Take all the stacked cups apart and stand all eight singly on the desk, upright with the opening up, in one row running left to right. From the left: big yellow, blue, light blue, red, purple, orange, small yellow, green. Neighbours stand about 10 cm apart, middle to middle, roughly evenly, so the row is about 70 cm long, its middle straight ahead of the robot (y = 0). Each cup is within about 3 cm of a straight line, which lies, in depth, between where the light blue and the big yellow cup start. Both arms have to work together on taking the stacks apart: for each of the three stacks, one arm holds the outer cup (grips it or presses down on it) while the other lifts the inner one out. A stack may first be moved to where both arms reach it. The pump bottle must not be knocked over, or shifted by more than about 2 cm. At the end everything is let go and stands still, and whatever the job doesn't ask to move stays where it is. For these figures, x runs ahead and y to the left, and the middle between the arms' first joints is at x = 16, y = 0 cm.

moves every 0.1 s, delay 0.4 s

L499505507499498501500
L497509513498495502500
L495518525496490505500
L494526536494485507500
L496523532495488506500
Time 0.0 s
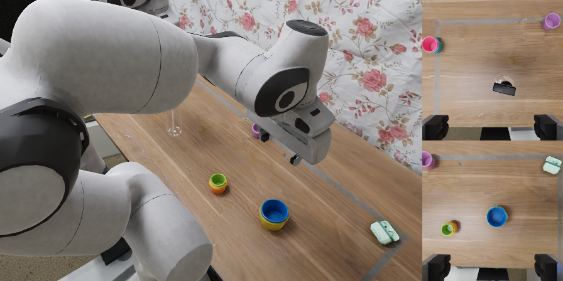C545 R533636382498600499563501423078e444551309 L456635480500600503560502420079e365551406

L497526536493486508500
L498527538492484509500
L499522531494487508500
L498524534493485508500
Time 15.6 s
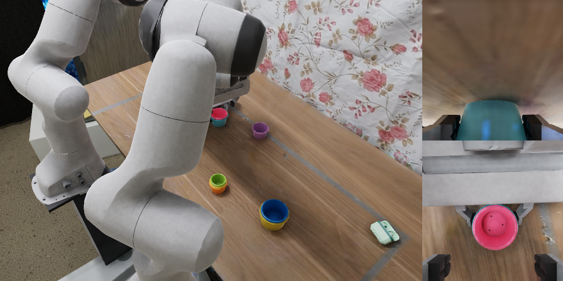C545 R504689482500600501589500546078e492569387 L502706488540557428587500549057e435577477

R501505504
R501504505
R500504504
R500503503
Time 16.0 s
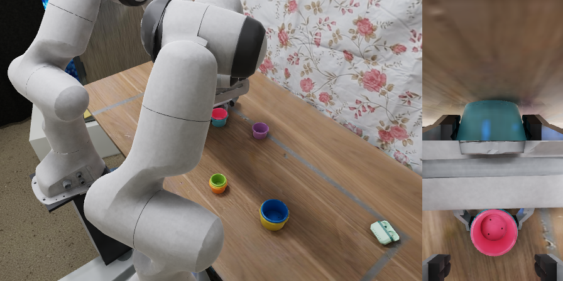C545 R504690483499600501588500547078e492571388 L502706488540557428587500549057e435577477

R500502501
hold
hold
hold
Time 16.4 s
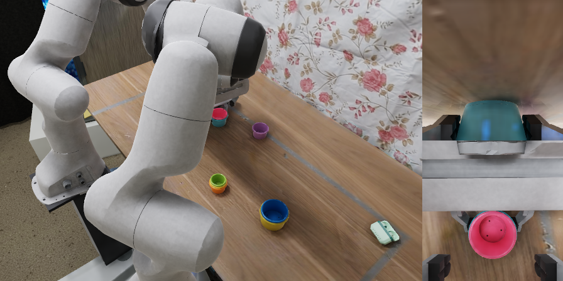C545 R504691484500600500588500548078e493572388 L502706488540557428587500549057e435577477

hold
R498504504
R495509507
R495511509
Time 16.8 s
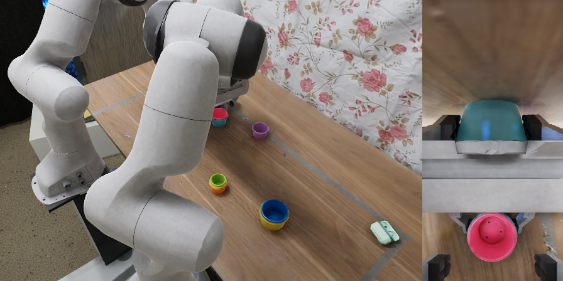C545 R504692485500600500587500549078e493573389 L502706488540557429587500549057e435577477

R495514508
R496514507
R497513506
R498510506
R499509505
R499509504
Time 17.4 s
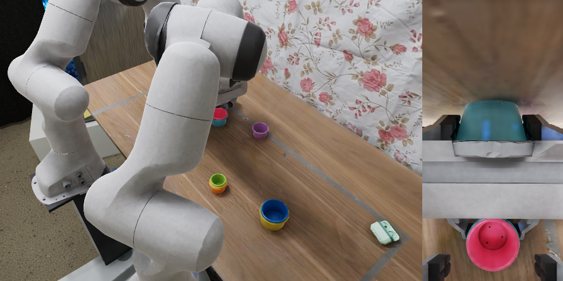C545 R503694486499600500587501550078e493574391 L502706488540557429587500549057e435577477

R499508504
R499508503
R500506504
R500505504
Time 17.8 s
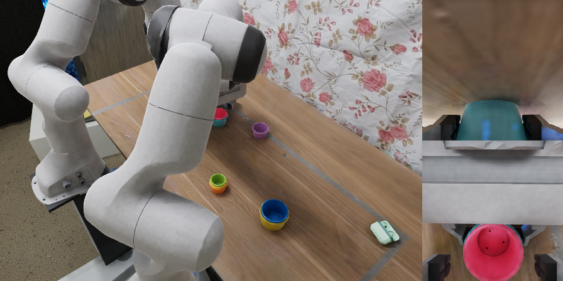C545 R503697487499600499586502550078e494577392 L502706488540558429587500549057e435577477

R500504504501502498500
R500504503501502498500
R500503503501502498500
R500503503501502498500
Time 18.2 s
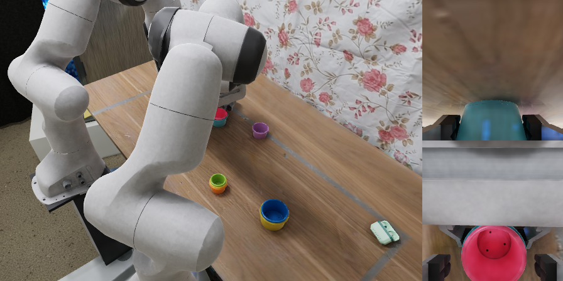C545 R502698487498600498586502550078e494578393 L502706488540558429587500549057e435577477

R500502503502502498500
R501502502502503498500
R500502502502503499500
R500501501
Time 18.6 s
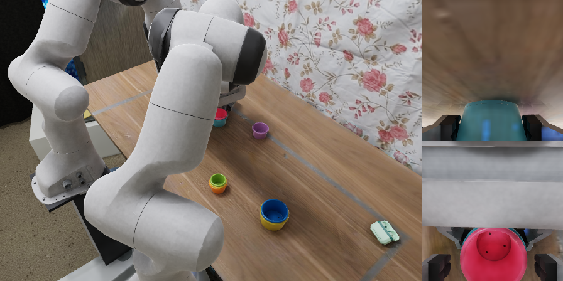C545 R502699487499600498586502551078e494578393 L502706488540558429587500549057e435577477

hold
hold
hold
hold
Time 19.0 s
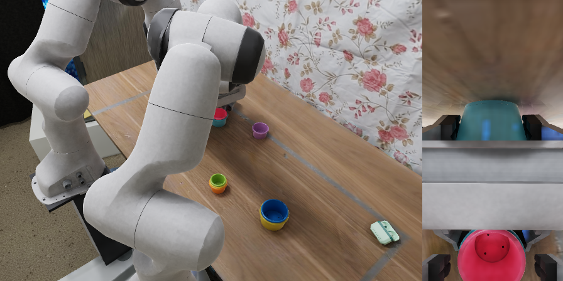C545 R502699488500600499587501550078e493578394 L502706488540558429587500549057e435577477

hold
hold
R499500498500500500495
R499500499500500500495
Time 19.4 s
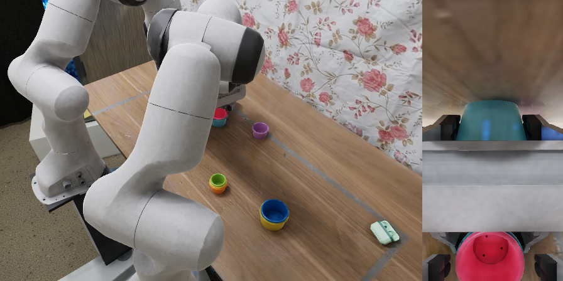C545 R503699488500600500587500549078e493578394 L502706488540558429587500549057e435577477

R500500499500500500494
R500499499500500500494
R500499499500500500494
R500499500500500500494
R500499500500500500494
R500499500500500500494
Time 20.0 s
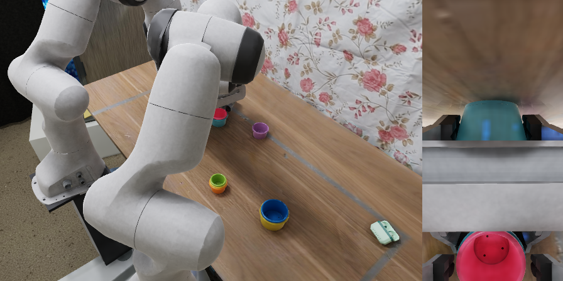C545 R502700488500600500587500549071e493578394 L502706488540558429587500549057e435577477

R500499500500500500495
R500499500500500500495
R500496500500500500507
R500493500
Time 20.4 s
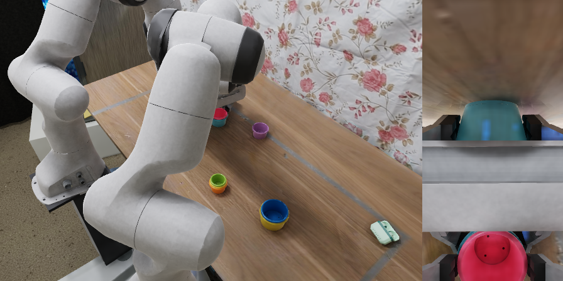C545 R502700488500600500587500549061e493578394 L502706488540558429587500549057e435577477

R500488500
R500483499
R500473499
R500464498
R501460497
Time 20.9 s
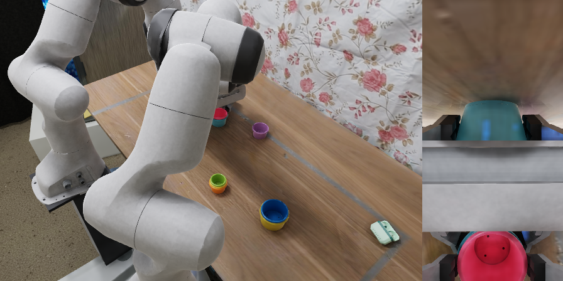C545 R502700488500600500587500549061e493578394 L502706488540558429587500549057e435577477

R501459495
R501469494
R500481493498500502500
R498492492497500503500
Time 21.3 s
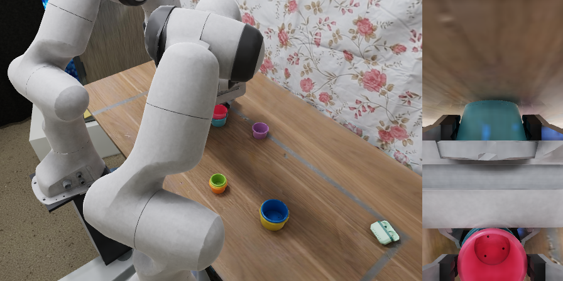C545 R503695488501600501587499549061e492576392 L502706488540558429587500549057e435577477

R497497492497500503500
R497499493497500503500
R497498495498500503500
R498497496498500503500
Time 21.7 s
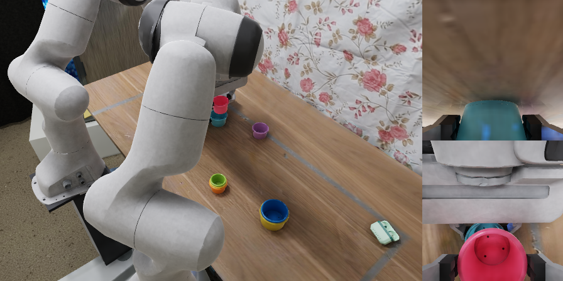C545 R504686489503600502587497549061e491572389 L502706488540557429587500549057e435577477

R499497497
R500497498
R500498500
hold
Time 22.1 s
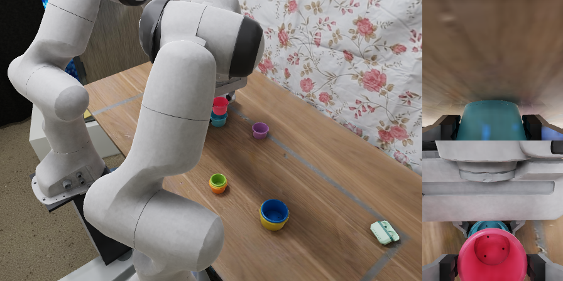C545 R503687488501600500588499548061e491571389 L502706488540557429587500549057e435577477

hold
hold
hold
R506501492500498500500
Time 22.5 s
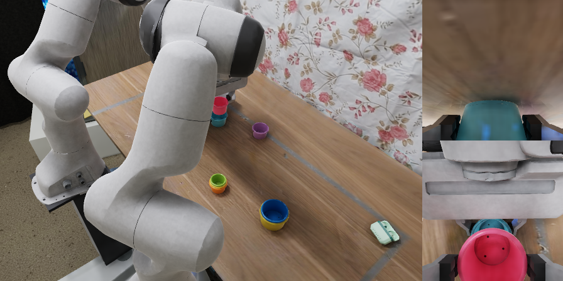C545 R503686487500600499588501548061e492571388 L502706488540557429587500549057e435577477

R511501484
R519501472500495500500
R524499464501493500500
R523498465502493500500
R522505464503492499500
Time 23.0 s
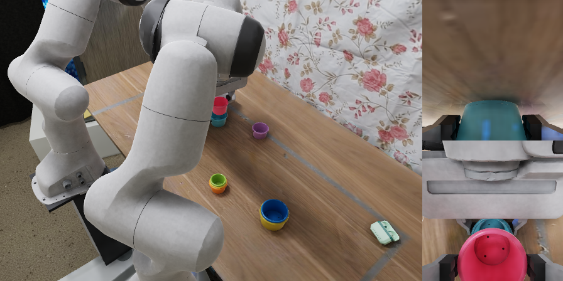C545 R503686486500600499587501549061e492570387 L502706488540557429587500549057e435577477

R519511466503492499500
R516515469503492499500
R511512478502494499500
R508515486502495499500
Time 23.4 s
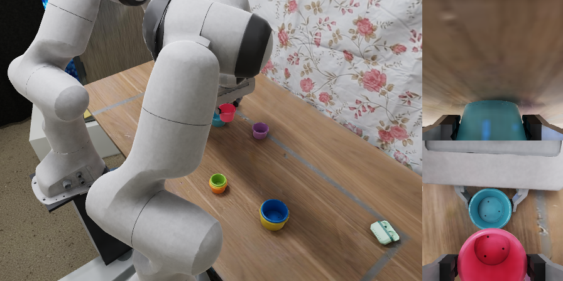C545 R510687477499600497584502555061e494567384 L502706488540557429587500549057e435577477

R505515493503496499500
R504517496503496498500
R505518498503497498500
R505519501502497498500
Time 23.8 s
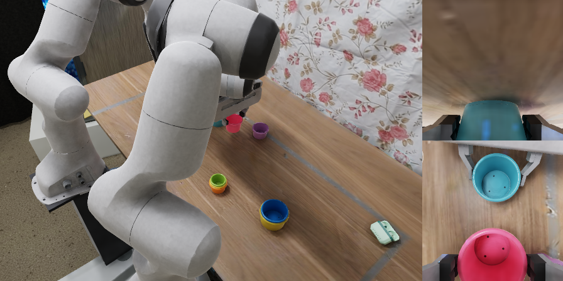C545 R515691468498600497580503560061e496565380 L502706488540557429587500549057e435577477

R506519503502498498500
R506519504502498498500
R506518505502499498500
R505517506502499498500
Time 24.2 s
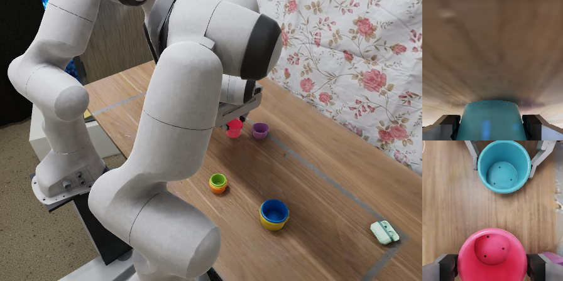C545 R515693465498600498578503562061e497565380 L502706488540557428587500549057e435577477

R505517507502499498500
R505514507503499498500
R505512508503499497500
R506510507502499497500
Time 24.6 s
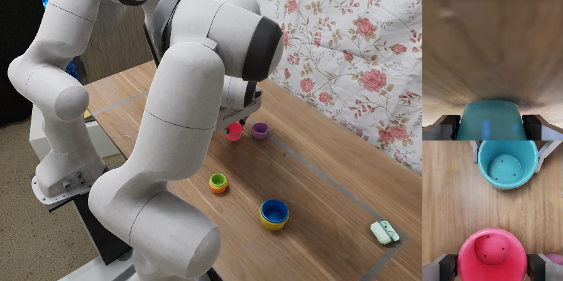C545 R515696464498600498578503563061e498567381 L502706488540557428587500549057e435577477

R505509507502499497500
R505508507502499498500
R504508507502500498500
R504508507
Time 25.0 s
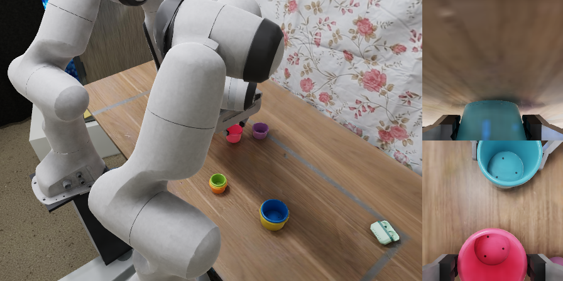C545 R515698464498600498578503563061e499568382 L502706488540557428587500549057e435577477

R503506506
R501503505
R500501504
R499500502
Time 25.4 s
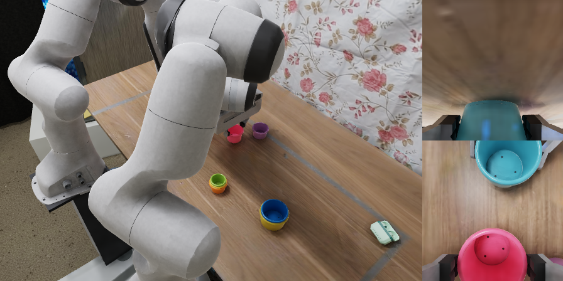C545 R516699465499600499577502564061e499568382 L502706488540557428587500549057e435577477

hold
hold
hold
hold
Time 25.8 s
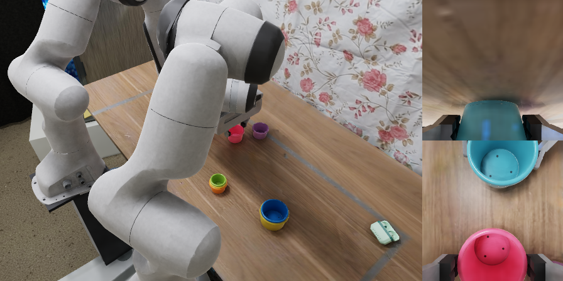C545 R517700466500600500577500564061e499570383 L502706488540557428587500549057e435577477

R500499499500500500516 L500500500500500500522
R500499499500499500516 L500499500500500500522
R500498499500499500511 L500499500500500500514
R500497499 L500498500
R500492499 L498494504
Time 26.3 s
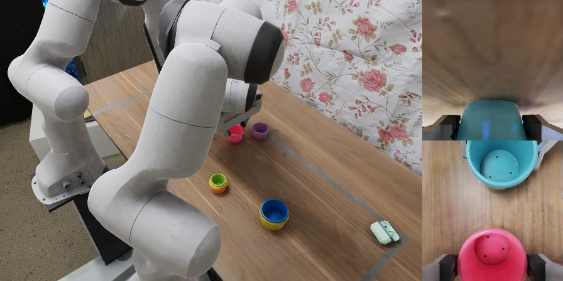C545 R516700466500600500578500563064e499570384 L502706488540557429587500549060e435577477

R500486499 L496490507
R502478491 L496481511
R503471484 L495473514
R505471468499502500500 L504468506
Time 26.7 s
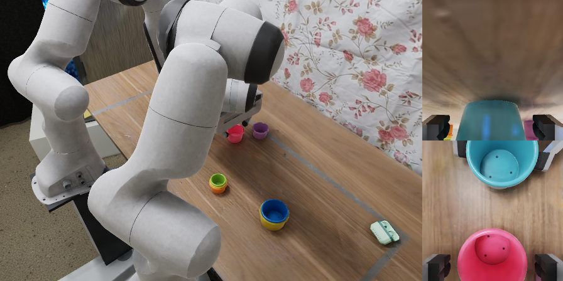C545 R516701466500600500578500563078e499570384 L502706488540557429587500549076e435577477

R506473453499504501500 L513467497499502499500
R505478448499505501500 L518471490499503499500
R504482445499507502500 L524476479499505500500
R502485445500509502500 L529481472499506500500
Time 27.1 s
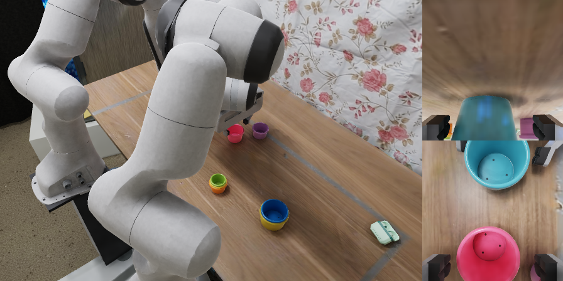C545 R518698466501600501578499563078e499568382 L502704491540558429587500549076e434576477

R502487445501510502500 L532484467500506500500
R502489444501511501500 L531487464500507500500
R503489444501512501500 L528489462500507500500
R504489444501513500500 L526491462501506500500
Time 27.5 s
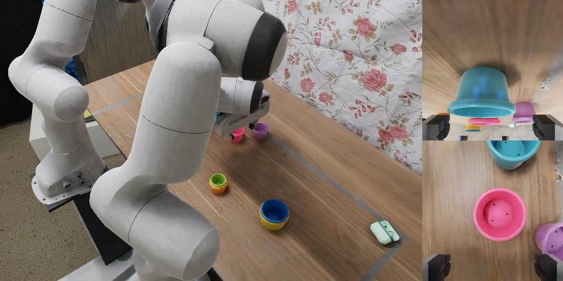C545 R521694455501600499581500558078e498562375 L509697489539557428588500547076e434574474

R504489445502514500500 L524494462501506500500
R504489445502514500500 L522496461502507500500
R504489446502514500500 L522497460502507500500
R504490446501514500500 L521498459502507500500
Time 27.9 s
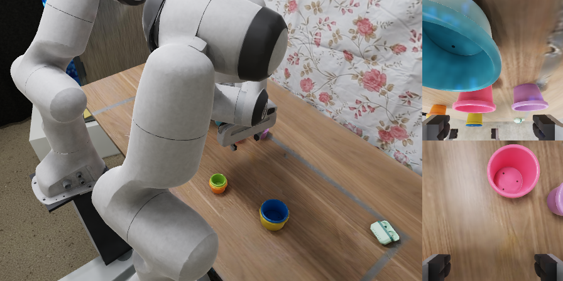C545 R523694441500600498587501550078e496558369 L518694477533556424591500540076e438574470

R504490446501514500500 L520500458501507500500
R504490447501514500500 L519501459501507500500
R504490446502514500500 L518502459501508500500
R504491446502514500500 L518503458502508500500
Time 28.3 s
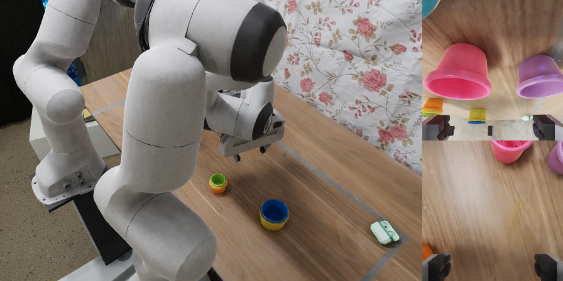C545 R526693428500600499592501539078e494554363 L525692464528556422594500534076e441574466

R504491446502513500500 L518503458502508500500
R504491445501512499500 L517502457502507500500
R505492445501511499500 L515502456501507500500
R505492445501511499500 L514502457501507500500
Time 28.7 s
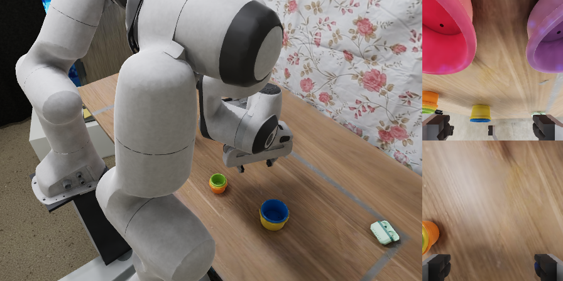C545 R529692415499600499597501526078e492551357 L531691451521556420597500526076e445574462

R505492447501510500500 L512502456501507500500
R504492449502509500500 L511502456501507500500
R504493450502508499500 L510502455501507499500
R502493457502506499500 L508502454502507499500
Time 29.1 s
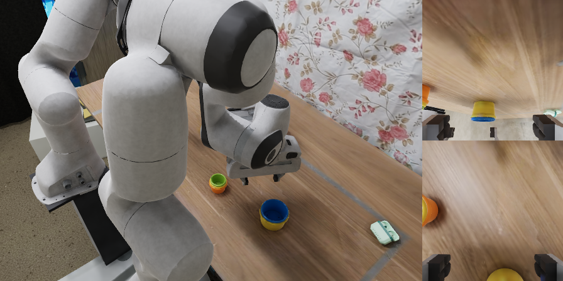C545 R531692403499600498599501514078e490549352 L535691439515556419598500519076e448575459

R500494462501504499500 L507502454502506499500
R499494468 L505502454502506500500
R498495477 L504502469501504500500
R497495483 L503502472501503499500
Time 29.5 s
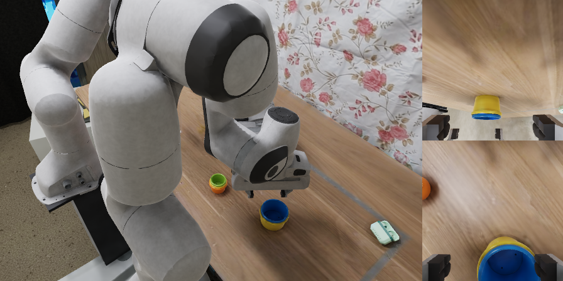C545 R534691390499600499600501503078e488547347 L538691424509556418599501511076e451577454

R496496488 L502502476501503499500
R496497490 L501502476
R496497490 L501501477501502499500
R496497490 L501501480
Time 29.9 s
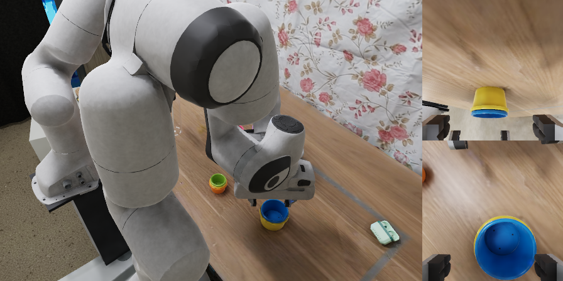C545 R535690383499600499600500498078e486546344 L539692410503557418600501504076e454577450

R497497491 L501501483501501499500
R498497494 L501501487
R498498497 L501501489501501500500
L501501490
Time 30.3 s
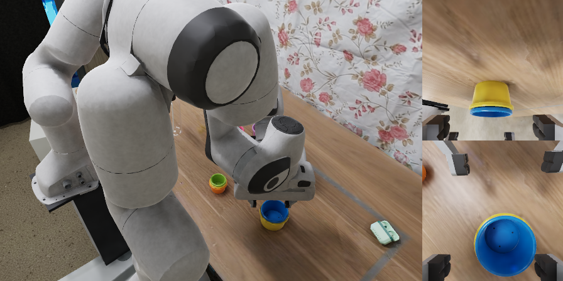C545 R535690381500600499600500499078e485546343 L539692402500557418600501501076e455578447

L501501490
R500501502 L501501489
R500501502 L502501491
R501501502 L502501494
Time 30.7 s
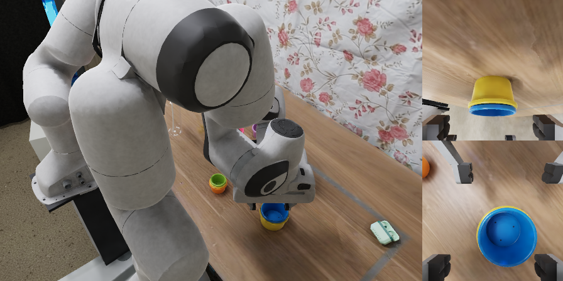C545 R535689379500600499600500500078e483545341 L539692398499557418600501499076e456578446

R501501502 L502501497
R501501501 L502500499
R501501501 L502500499
R501501501
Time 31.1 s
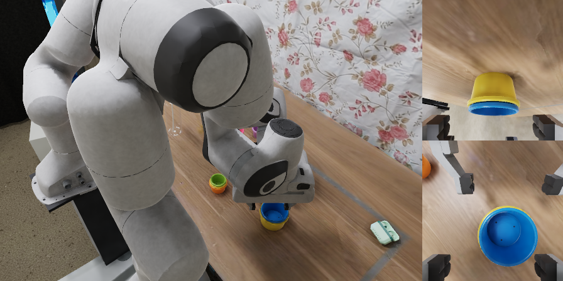C545 R534689379500600500600500500078e483545341 L539692395498557418600501498076e456578445

R501501501
R501501501
R501501501
R501501501
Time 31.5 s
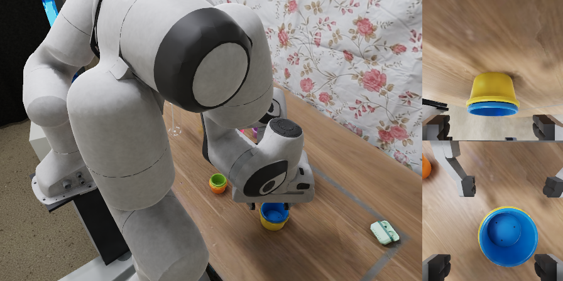C545 R534689379500600500600500500078e483545341 L539692395498557418600501499076e456578444

R501502501
R501502501
R501502501
hold
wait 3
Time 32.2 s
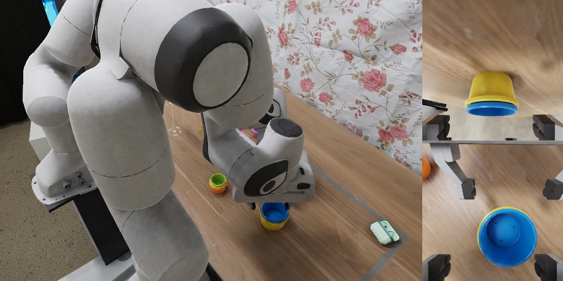C545 R534689379500600500600500500078e483545341 L539692395499558418600500499076e456578444

hold
hold
hold
R494504504500501500495 L499507498
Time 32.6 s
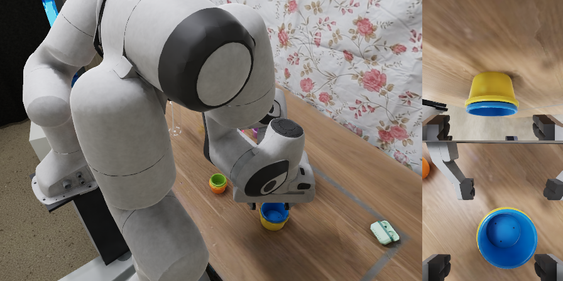C545 R535690380500600499600500500078e484545342 L539692395499558418600500499076e456578444

R488510508500501500495 L499515495
R486515510500501500494 L499523491
R486519509500501500494 L500528488
R489516505500500500495 L502522490
R492514503500500500494 L503520488500502497500
R495511502500500500494 L504517488500502497500
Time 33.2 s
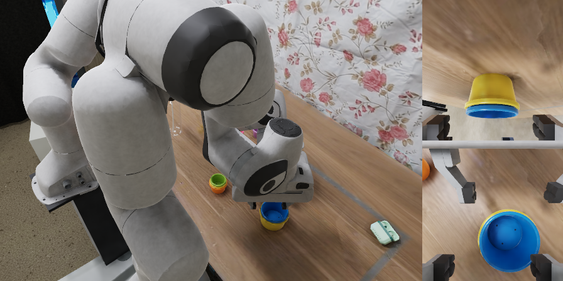C545 R534690381500600500600500499070e485546343 L539694394499558418600501500076e457579445

R496508502500499500494 L504514488500502497500
R497506502500499500494 L504512488500502497500
R498505502500499499494 L504511488501502497500
R499504503500499499494 L504509489501502497500
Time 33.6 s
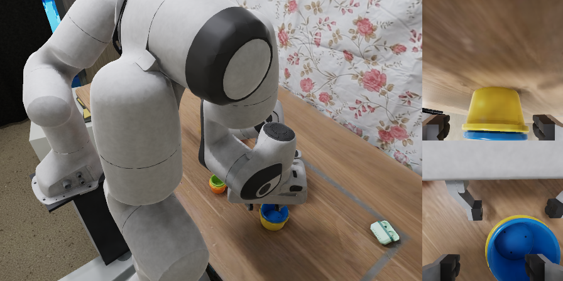C545 R531695382499600500600501498055e489547346 L538700392499557418600503500076e459583445

R499503502500499499494 L503508490501502497500
R500503501500499499495 L503506490501502497500
R500503501 L503506492501501497500
R500502501500500500494 L503505492501501497500
